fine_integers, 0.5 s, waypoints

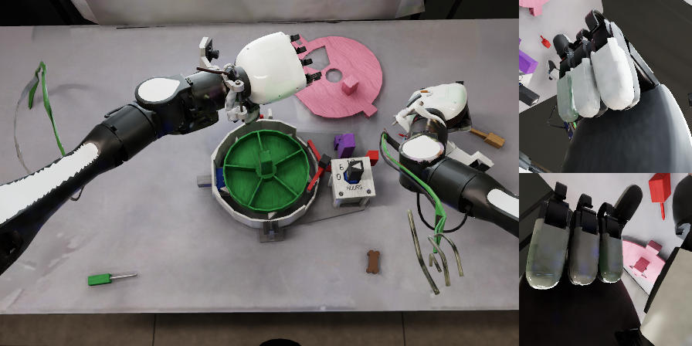R 487 -290 50, 0 -1 -100, -92 39 0, 28, tips 32 97 73, 37 46 78, 25 72 2, 41 69 -11, 56 66 -23. L 536 -9 153, -11 -35 -93, 43 -86 27, 79, tips 24 -127 76, 29 -24 86, 11 -76 7, 25 -76 -5, 41 -76 -18. Camera 149 -4 856, 33 4 -94, 1 -100 -3
48742,-29007,5022,17272,-26187,98,2777,3220,9654,7308,3677,4601,7762,2502,7178,175,4061,6863,-1062,5611,6571,-2284,53648,-856,15293,27435,5986,-2563,7919,2370,-12666,7578,2914,-2423,8594,1076,-7639,707,2528,-7640,-498,4060,-7610,-1766

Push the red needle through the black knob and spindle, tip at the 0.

50982,-28460,2713,17370,-26126,92,3397,3222,9599,7298,3678,4608,7759,2499,7177,171,4060,6863,-1062,5611,6571,-2284,53651,-849,15292,27437,5987,-2560,7821,2382,-12626,7582,2924,-2478,8588,1076,-7639,706,2526,-7639,-501,4060,-7610,-1767
